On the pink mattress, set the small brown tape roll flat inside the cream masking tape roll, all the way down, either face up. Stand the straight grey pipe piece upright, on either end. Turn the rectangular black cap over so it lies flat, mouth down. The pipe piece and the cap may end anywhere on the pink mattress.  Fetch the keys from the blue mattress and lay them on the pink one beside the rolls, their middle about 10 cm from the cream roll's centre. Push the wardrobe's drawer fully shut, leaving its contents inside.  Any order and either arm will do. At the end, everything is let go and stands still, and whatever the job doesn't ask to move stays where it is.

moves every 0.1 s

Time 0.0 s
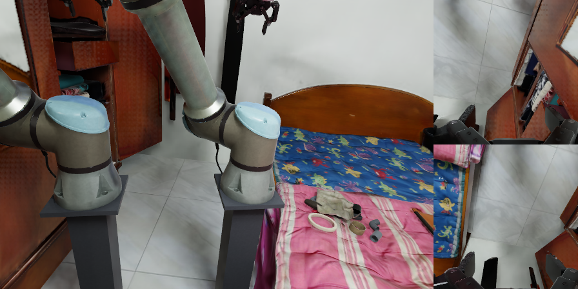C523 R526497494493588546401500485088 L394498473492589544401500483088

R504507502499500500460 L498504510502496501460
R509513505499501500460 L497509520504492503460
R521531511497502500460 L495516534506486505460
R530543515496503500461 L494519540507483506460
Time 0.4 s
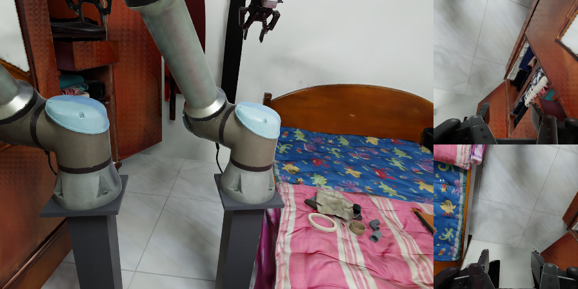C523 R531504496494589544401500487051 L393502481483586548404497471052

R537555518494504500477 L492520545508481506460
R539556519494504500487 L492520544508481506460
R539559520494505501500 L493520544508481506465
R540558520494505501500 L493521544508481506480
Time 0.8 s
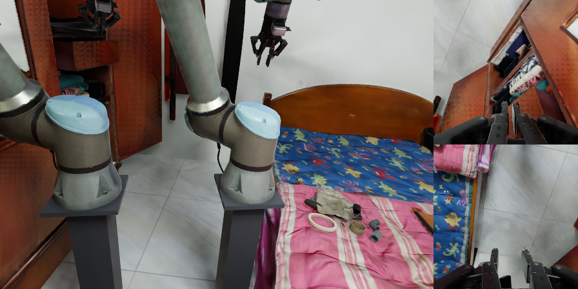C523 R545525504496592538400499492032 L390509498464579550415494448004

R539559520494505500500 L493521544508481506493
R540559520493504500500 L492521544508481506500
R539559520494504500500 L493520544508482506500
R540558520494504501500 L493519545508482506500
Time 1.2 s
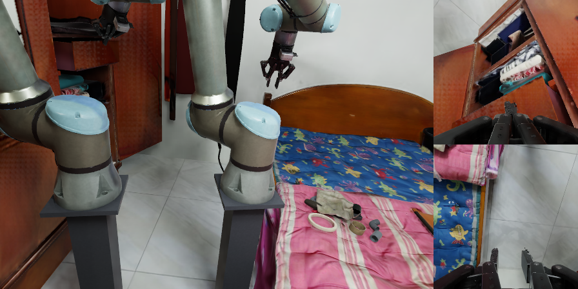C523 R559546511498595531400498498032 L387517514446570547430494429000

R539559520494504500500 L493519544508482505500
R540559520493504501500 L492519543508482505500
R540558520494505500500 L489518540507484505500
R541557520494505500500 L487517537506486505500
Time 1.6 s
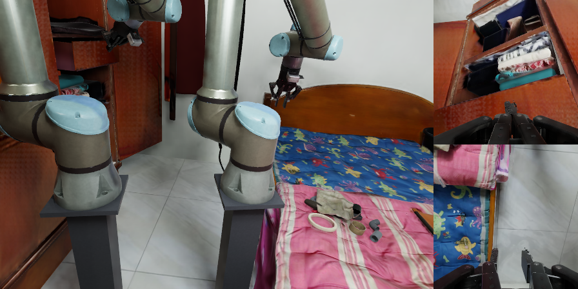C523 R574568519499597523400498503032 L384524529433562540447497415000

R540558520494504500500 L483514533505489504500
R540558521494504500500 L481513530505491503500
R540558520494504500500 L476511525503493502500
R540558520494505500500 L475510523502495501500
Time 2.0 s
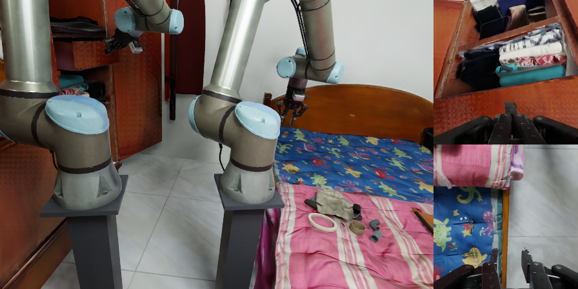C523 R588589526500599515400498509032 L376528540426558535457500410000

R540558520494505500500 L473507517
R540558521494505500500 L473506513
R540558520494504500500 L474503507
R540559520494504501500 L476502506
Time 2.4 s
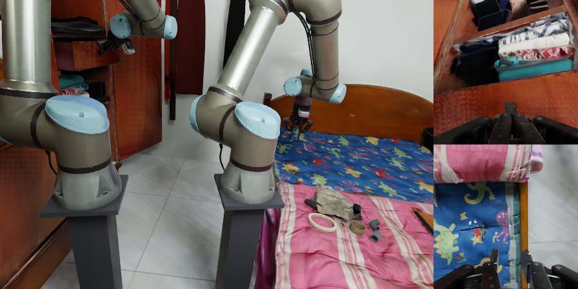C523 R603611534500600508401499514032 L367530544426558534458500409000

R538560519495504501500 L478500503
R536561518495504500500 L478500503
R532563514496503500500 L478500502
R529564512496502500500 L477500502
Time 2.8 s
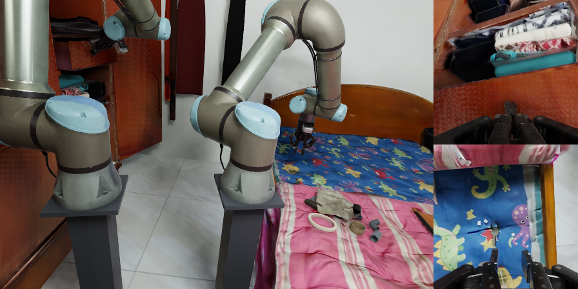C523 R615633540500600502402500519032 L359530545426558534458500409000

R524566508 L482501501
R520566506 L487500501
R513559503 L494500501
R509552502 L497500501
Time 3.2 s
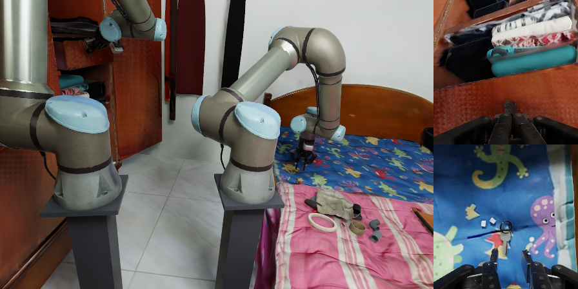C523 R622656542500600500402500519032 L355530545426558534458500409000

R505536500
R503524500
R501510500
R501505500
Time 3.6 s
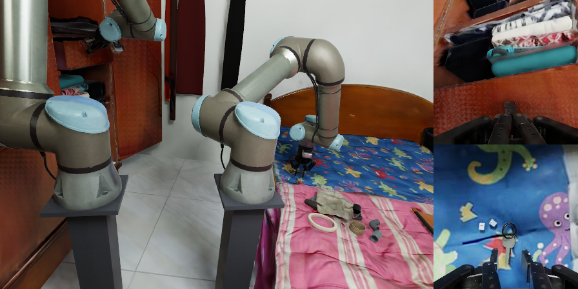C523 R622664542500600500402500519032 L355530546426558534458500409000

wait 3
R500503499500502502500 L497500500
R500506497499503504500 L493500500
R499509496499503506500 L491500501
R499509496499503506500 L491500501
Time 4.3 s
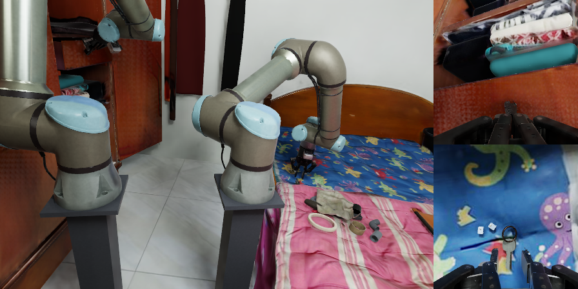C523 R623666541495600499403495522032 L352530546426558534458500409000

R499509496499503506500 L492500501
R499509495499503506500 L492500500
R499508496499502505500 L492500501
R499508496500502505500 L492500501
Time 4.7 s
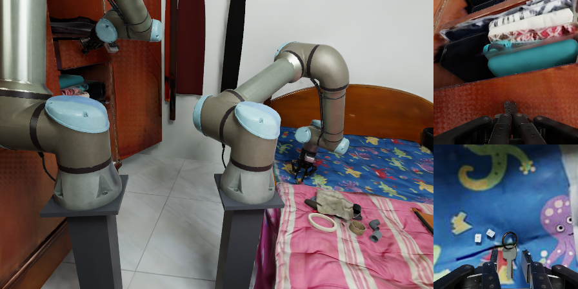C523 R622669540488599498404489525032 L349530546426558534458500409000

R499506498500502503500 L494500501
R499506498500501503500 L495500500
R499505500 L497500500
R499505500 L497500500
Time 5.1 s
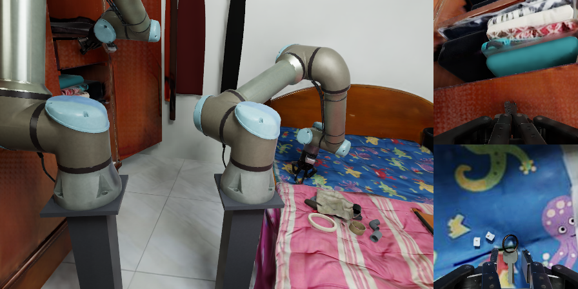C523 R622671539485599499405486526032 L347530546426558534458500409000

R499503500 L498500500
L497500500
L497500500
L497500501
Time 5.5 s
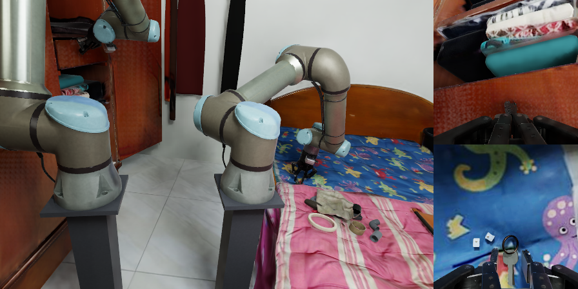C523 R622672539485599498405486526032 L346530546426558534458500409000

L497500501
L497500501
L497500500
L497500500
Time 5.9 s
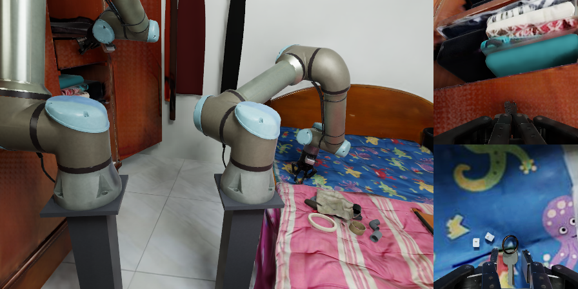C523 R622672539485599499405486527032 L346530547426558534458500409000

L500500500
hold
L501500499
hold
